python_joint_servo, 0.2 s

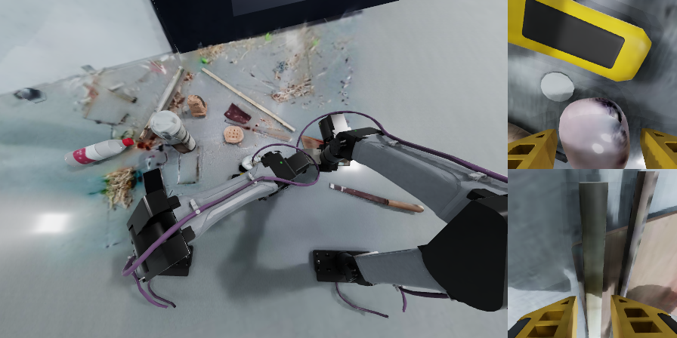R joints 11 109 68 -43 10 -76, 355 -269 23, 14 -15 -98, 99 -5 14, 20. L joints -56 133 106 -64 0 -84, 245 -57 20, 0 1 -100, 47 -89 -1, 58. Camera 160 -15 571, 28 3 -96, 3 -100 -2
right.servo_j([0.194, 1.905, 1.194, -0.756, 0.174, -1.323])
right.gripper.move(0.020)
left.servo_j([-0.983, 2.316, 1.845, -1.111, -0.001, -1.467])
left.gripper.move(0.058)

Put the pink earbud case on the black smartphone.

right.servo_j([0.193, 1.900, 1.201, -0.760, 0.174, -1.324])
left.servo_j([-0.982, 2.321, 1.857, -1.119, -0.001, -1.466])
left.gripper.move(0.050)
